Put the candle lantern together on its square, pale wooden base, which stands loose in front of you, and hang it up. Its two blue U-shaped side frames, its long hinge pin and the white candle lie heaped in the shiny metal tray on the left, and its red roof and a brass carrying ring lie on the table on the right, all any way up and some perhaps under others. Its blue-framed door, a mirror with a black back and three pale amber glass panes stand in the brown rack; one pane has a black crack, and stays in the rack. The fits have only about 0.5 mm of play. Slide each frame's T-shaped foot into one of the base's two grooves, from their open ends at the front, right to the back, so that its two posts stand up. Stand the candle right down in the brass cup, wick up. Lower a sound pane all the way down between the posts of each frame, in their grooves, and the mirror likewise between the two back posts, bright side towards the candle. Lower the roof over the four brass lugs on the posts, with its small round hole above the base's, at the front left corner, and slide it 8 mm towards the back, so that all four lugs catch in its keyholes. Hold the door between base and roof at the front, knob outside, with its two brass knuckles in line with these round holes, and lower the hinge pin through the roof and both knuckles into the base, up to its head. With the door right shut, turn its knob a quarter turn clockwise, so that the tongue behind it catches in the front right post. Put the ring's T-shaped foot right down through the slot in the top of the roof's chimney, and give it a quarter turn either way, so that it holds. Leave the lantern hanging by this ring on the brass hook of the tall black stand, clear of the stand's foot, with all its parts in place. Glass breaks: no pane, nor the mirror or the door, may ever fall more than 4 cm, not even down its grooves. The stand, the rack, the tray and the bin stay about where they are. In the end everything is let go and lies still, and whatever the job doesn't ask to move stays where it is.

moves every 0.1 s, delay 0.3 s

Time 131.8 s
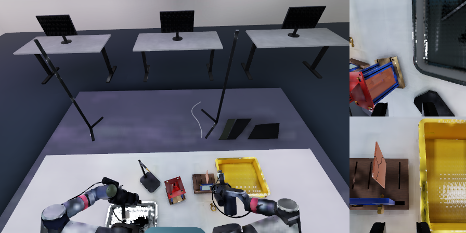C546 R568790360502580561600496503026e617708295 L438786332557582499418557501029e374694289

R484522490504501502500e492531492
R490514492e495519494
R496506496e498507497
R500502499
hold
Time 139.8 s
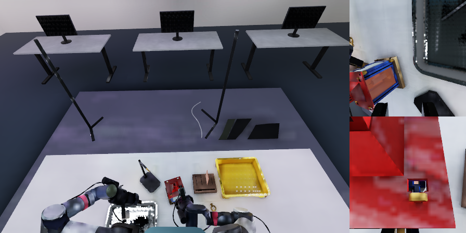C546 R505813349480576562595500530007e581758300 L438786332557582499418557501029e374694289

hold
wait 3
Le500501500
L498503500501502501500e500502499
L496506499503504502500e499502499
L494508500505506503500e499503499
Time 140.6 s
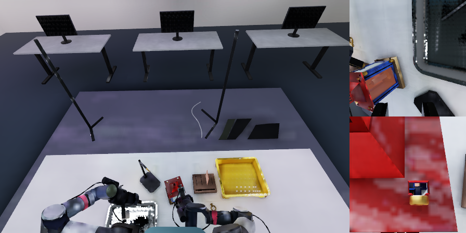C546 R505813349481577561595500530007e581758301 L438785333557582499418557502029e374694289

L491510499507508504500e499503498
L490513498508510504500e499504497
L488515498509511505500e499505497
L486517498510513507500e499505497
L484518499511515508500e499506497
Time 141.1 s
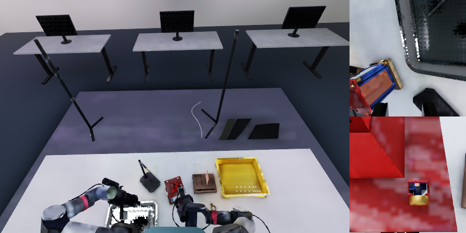C546 R505813349481577561595500530007e581758301 L435789332553585501416552515029e374695289

L484518498512517507500e498506496
L484519498513518508500e498506495
L482520497513520509500e498507495
L483519497513522509500e498508494
L482519497514523510500e498508493
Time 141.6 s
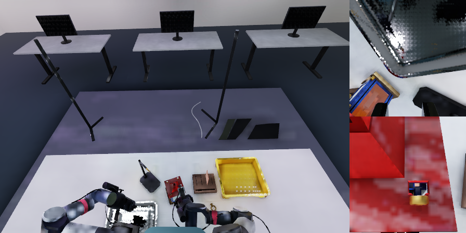C546 R505813349481577561595500530007e581758301 L427798332542591506419534548029e373697287

L483518497514525510500e498507493
L485516496514526510500e499507493
L486516496514527510500e499507492
L487515495514529511500e499508491
L489514495513530511500e499508491
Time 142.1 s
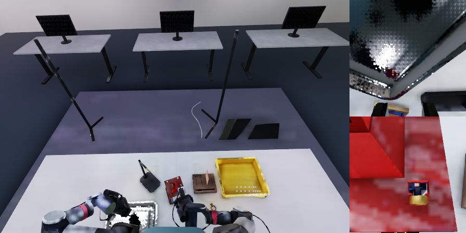C546 R505813349481577561595500530007e581758301 L417807332530594515446504584029e373701284

L491513494513531511500e499508490
L492512494513531511500e499507490
L494511492513532511500e499506489
L497509491513533511500e499506489
L499509488512533511500e500506488
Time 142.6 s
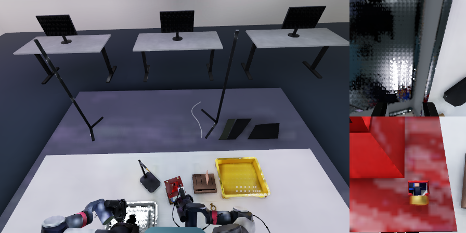C546 R505813349481577561595500530007e581758301 L411814331522594526501473596029e372704280

L501508487512533511500e500505488
L503507486511533511500e500505488
L505506484511533510500e500505488
L507505484511532510500e501504488
L507505482510532510500e501504488
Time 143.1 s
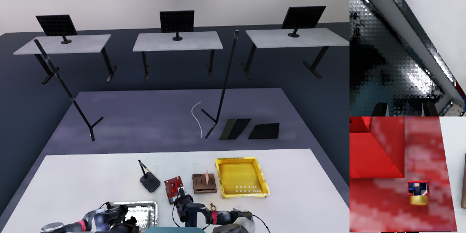C546 R505813349481577561595500530007e581758301 L410818327522591535562459567029e372707274

L509505481510531509500e501503488
L509504480510530509500e501503488
L509504478509530509500e501502488
L510504478508529508500e501502489
L510503479508527507500e501502489
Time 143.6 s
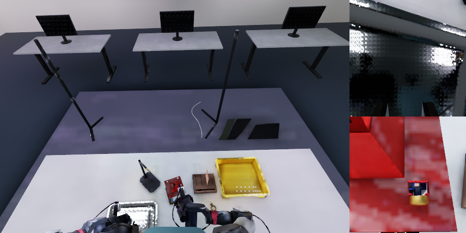C546 R505813349481577561595500530007e581758301 L413820319528588539593466510029e372709269

L509503478508525507500e502501490
L509503478507524507500e502500490
L509502478506523506500e502500491
L509501480506520504500e502500491
L507501482506519504500e501500492
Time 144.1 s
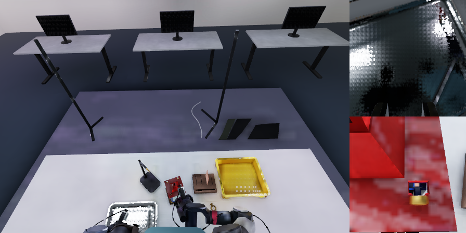C546 R505813349481577561595500530007e581758301 L418822308535586537589483457029e373709263

L506502483505517504500e501500494
L505502485504514504500e501500495
L504501486503511503500e501500495
L504500489502509502500e501499496
L503500493502507501500e501500497
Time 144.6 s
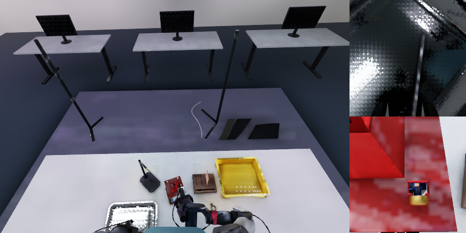C546 R505813349481577561595500530007e581758301 L422822299540585533569496427029e373709260

L502500496501504500500e501500498
L500501498e500500499
hold
hold
hold
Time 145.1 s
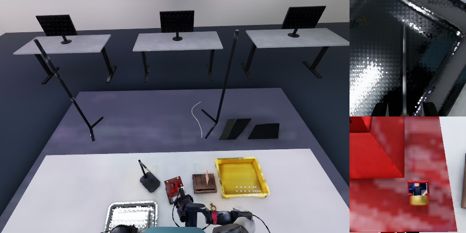C546 R505813349481577561595500530007e581758301 L423822295542585531559500419029e373709258

hold
L502503502500500500495
L503506503500499500495
L503508505
L503509505
L504508505
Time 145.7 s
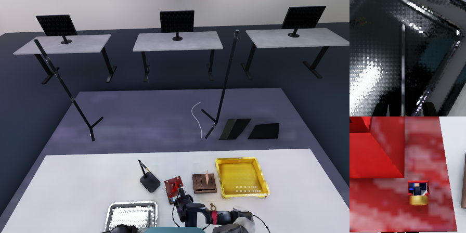C546 R505813349481577561595500530007e581758301 L424823295542585530559500419027e373710259

L504508505
L504508505
L504508505
L504509505
L504509505
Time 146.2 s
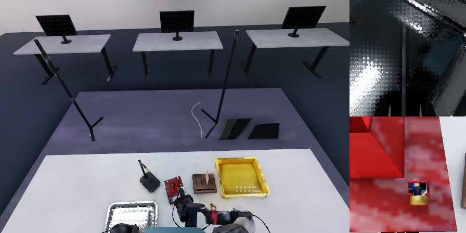C546 R505813349481577561595500530007e581758301 L425827297542586530559500419025e373714261

L504508505
L502505503
L502505503
L503506503
L503505504
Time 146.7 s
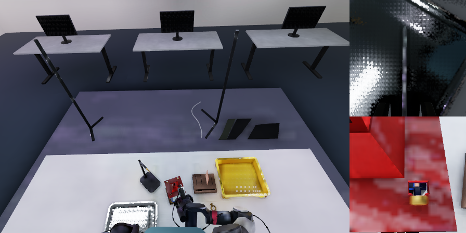C546 R505813349481577561595500530007e581758301 L427832299542585531559500419025e374720264

L502504503
L500503501
L500503500
L500500500
L500500500
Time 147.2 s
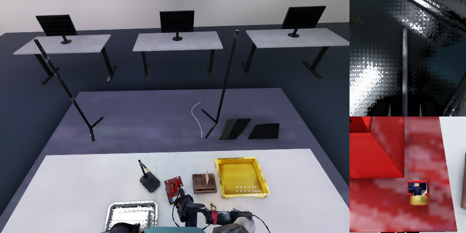C546 R505813349481577561595500530007e581758301 L429834300542585531559500419025e374722265

hold
hold
L499499500
L499498500
L499498500500500500476
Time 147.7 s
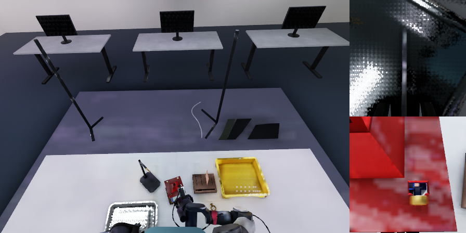C546 R505813349481577561595500530007e581758301 L429834300542585531559500419025e374722266

L500499500500500500476
L500499500500500500488
hold
hold
hold
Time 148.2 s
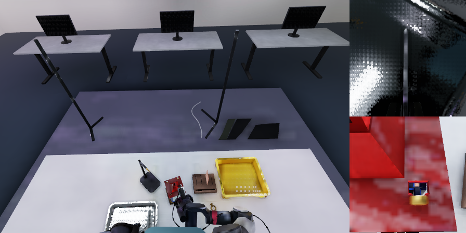C546 R505813349481577561595500530007e581758301 L429833300542585531559500419004e374721266

L497498505
L494495509
L495487510
L497480508
L498475503
L499472500
L504465509
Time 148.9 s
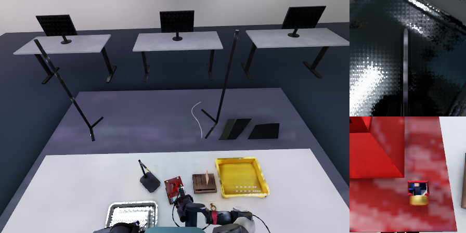C546 R505813349481577561595500530007e581758301 L427830303542585531559500419004e373717268

L509460520
L506475516
L502492507
hold
hold
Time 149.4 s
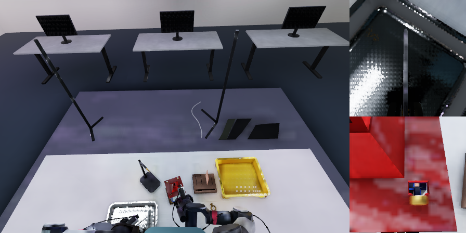C546 R505813349481577561595500530007e581758301 L429814308542585531560500420004e372704275

L498504504501499500497e500504498
L495514513502495501497e500517495
L497526522502491501497e501533495
L505534527501490500497e504545499
L516536527500493499497e508548506
L522532522499496498497e510543512
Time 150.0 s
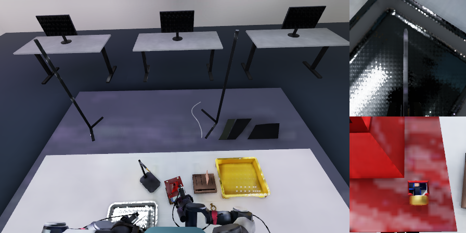C546 R505813349481577561595500530007e581758301 L428817311539586534563502422004e372707276

L519520515e508528511
L510508508e504512506
L504502503
hold
hold
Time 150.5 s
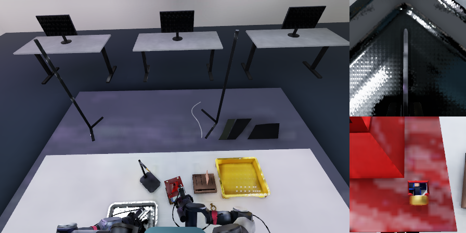C546 R505813349481577561595500530007e581758301 L434831321537586536570500428004e375724279

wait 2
L500501500
L500502500
L500502500
L501502499
L501502500
L501503500
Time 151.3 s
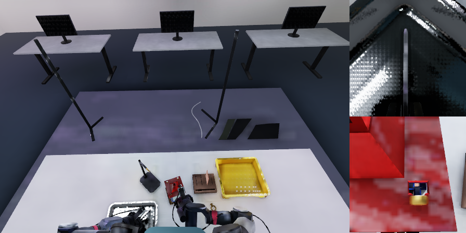C546 R505813349481577561595500530007e581758301 L434832321537586536570500428004e375726279

L501503500
L501502500
hold
hold
hold
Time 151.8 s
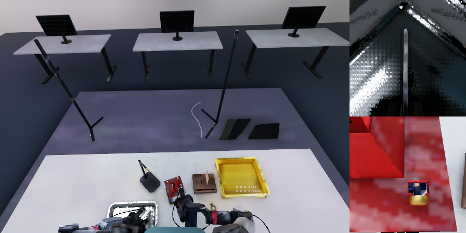C546 R505813349481577561595500530007e581758301 L434833321537586536570500428004e376727279

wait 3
L500500500500500500521
L500500500500500500521
L493486493500500500515
L487472487
L480467481
L479468479
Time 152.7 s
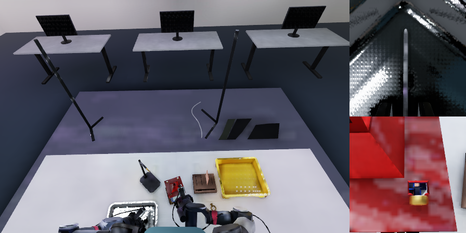C546 R505813349481577561595500530007e581758301 L434832321537585536570500428023e375725278

L479469477
L480469477
L487483483
L494497489
L499500497
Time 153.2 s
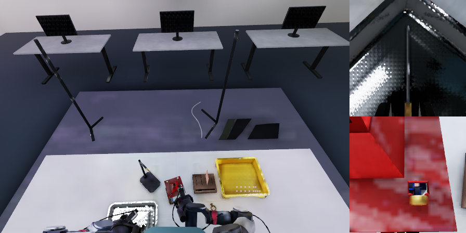C546 R505813349481577561595500530007e581758301 L426816314538585538570501428023e372708273

hold
hold
L499501500e500500501
L497504499e500502501
L494508498500499501500e500504503
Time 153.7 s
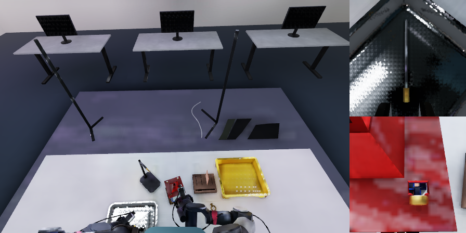C546 R505813349481577561595500530007e581758301 L423813310537585536570500428023e372702271

L493511498501498501500e500506504
L492512499502498501500e500508505
L492512498e500508506
L494512497e500508507
L495512497501500499500e500508508
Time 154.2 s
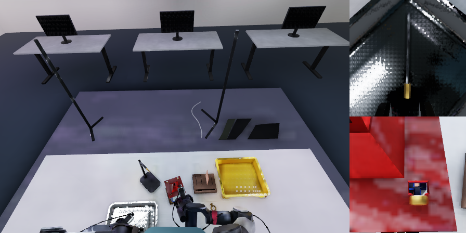C546 R505813349481577561595500530007e581758301 L421816309536586537571501430023e372704272

L497510497502501498500e500508508
L498508496502502498500e501507508
L500506495501503498500e501505507
L500505496e500504506
L500503499e500503503
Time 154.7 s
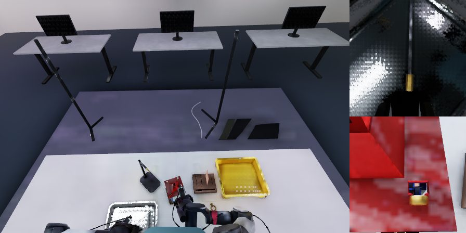C546 R505813349481577561595500530007e581758301 L418822307536585539572501430023e372707276

Le500501501
hold
hold
hold
hold
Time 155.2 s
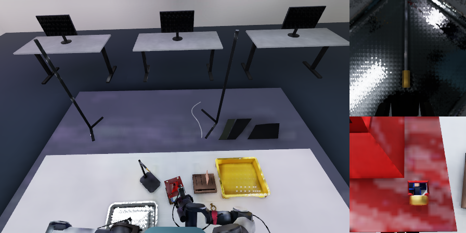C546 R505813349481577561595500530007e581758301 L418824305539584538570500428023e372708278

L503503502
L504506503
L505508504
L504508504
L504508505
L504508505
L505508505
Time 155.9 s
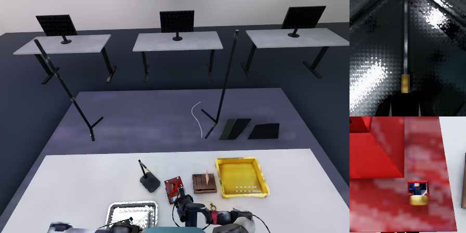C546 R505813349481577561595500530007e581758301 L419826306539584538570501428023e372711277

L505508505
L505508504
L504508504
L504508504
L504507503
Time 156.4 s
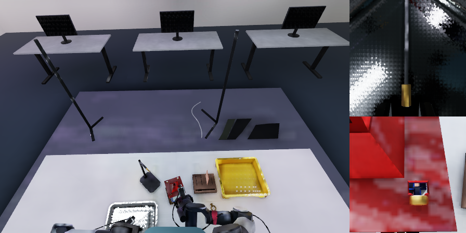C546 R505813349481577561595500530007e581758301 L421830309539584539570501428023e373716277

L504505502
L503504502
L501503501
L501502500
L501502499
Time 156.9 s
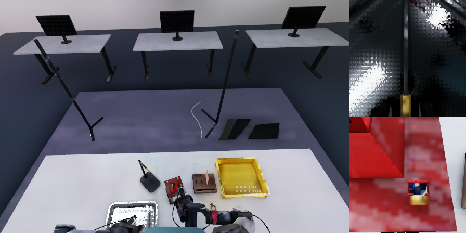C546 R505813349481577561595500530007e581758301 L423833310539584539570501428023e374720277

L501503499
L500504499
L500500500
hold
L499505499
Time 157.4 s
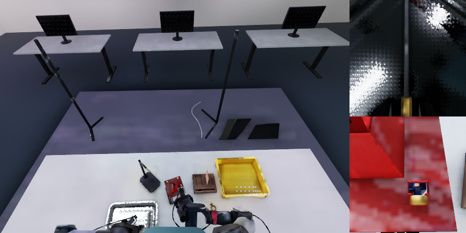C546 R505813349481577561595500530007e581758301 L423834311539583539570501428023e374721277

L499505499
L501501499
L501498499
L500499499500500500477
L499499500501500500477
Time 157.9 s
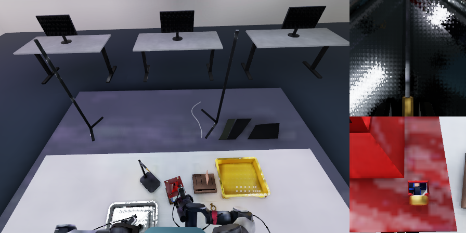C546 R505813349481577561595500530007e581758301 L423834311539584539570501428023e374721277

L499500500500500500489
L499500499500500500491
L500500500500500500491
L500500500500500500491
L500485500
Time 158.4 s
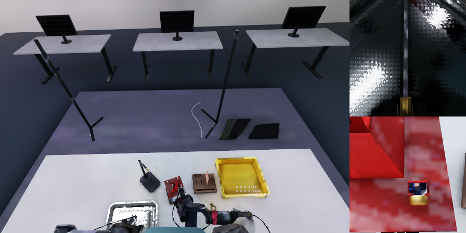C546 R505813349481577561595500530007e581758301 L424833311539583539570501428011e374720277

L500470500
L498478499
L498494498
hold
hold
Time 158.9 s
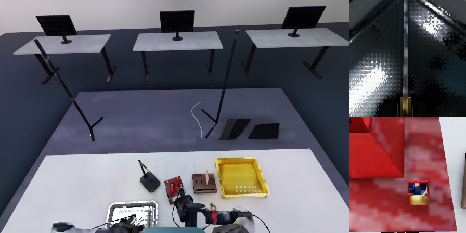C546 R505813349481577561595500530007e581758301 L424827311539583539570501428011e373714279

hold
L513481507
L526462515
L534454522500499499491
L533457522499498498491
L527467518496493494491
L520475515493489490491
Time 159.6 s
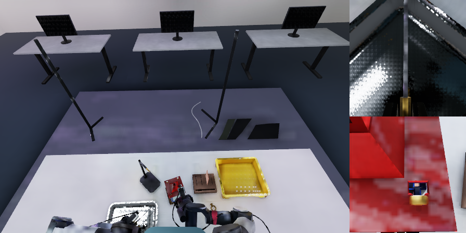C546 R505813349481577561595500530007e581758301 L430817314539584538570500429011e373708283

L516480512491487489491
L516480512491487490490
L517480512491487490491
L517480512491487490490
L517480512490487490491
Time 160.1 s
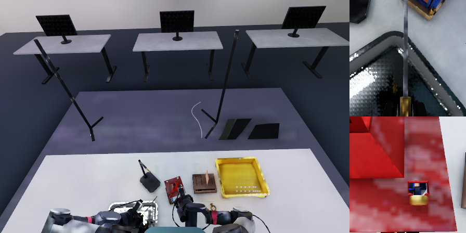C546 R505813349481577561595500530007e581758301 L441803320543583535580482443011e373700288

L517480512490487490490
L518479513490488490491
L518479512490488490491
L518479513490487490490
L517480512489487491491
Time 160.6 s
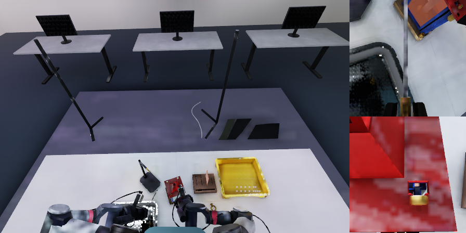C546 R505813349481577561595500530007e581758301 L450794325549582530586459471011e374696290

L518480512489488491490
L518480513489488491490
L518480512489488491490
L517481512489488491491
L517481512488488491491
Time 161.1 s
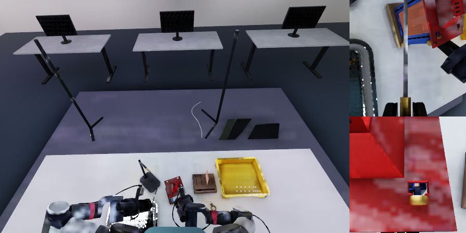C546 R505813349481577561595500530007e581758301 L458785330556579525581442502011e375695292

L517482512488488492490
L517482512488488492491
L517483511488488492491
L516483511487488492491
L516483510487489492491
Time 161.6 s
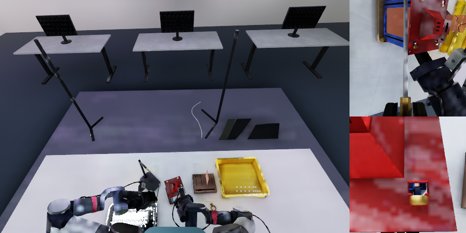C546 R505813349481577561595500530007e581758301 L467776335562575520568435535011e376696296

L515484510487489492491
L514485509486489493491
L513486509486489493491
L513486509486489493491
L512488507486489493491
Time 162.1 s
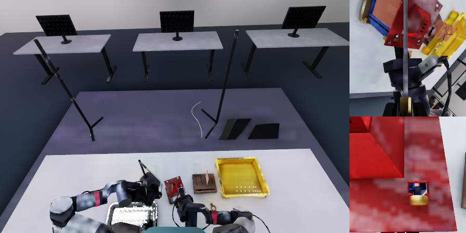C546 R505813349481577561595500530007e581758301 L474768339568571516548440564011e377698300

L512489507486490493491
L511490507485490493491
L511490507485489494491
L510491506485490494491
L509492505485491494491
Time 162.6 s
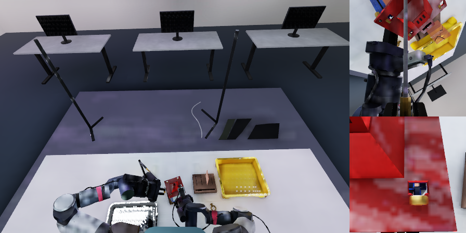C546 R505813349481577561595500530007e581758301 L480763342574567511526457586011e379701304

L505495504489493495491
L504497502493495497491
L503498501494496498491
L503498501494497498491
L502498502494497498491
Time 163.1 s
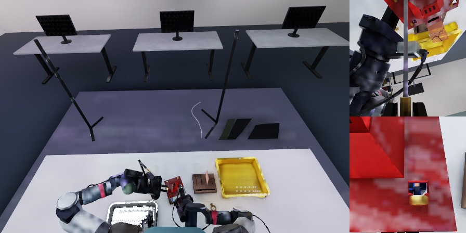C546 R505813349481577561595500530007e581758301 L484759344578562507509478597011e380704306

L502498502496497498491
L502498501494496498491
L503499501492495497490
L503500502492495497491
L503500502492496497491
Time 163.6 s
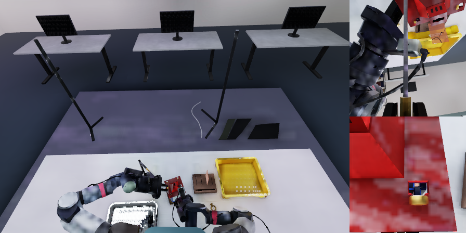C546 R505813349481577561595500530007e581758301 L484759345579560506502488599011e381705307

L502499501495498498490
hold
hold
hold
L500504501
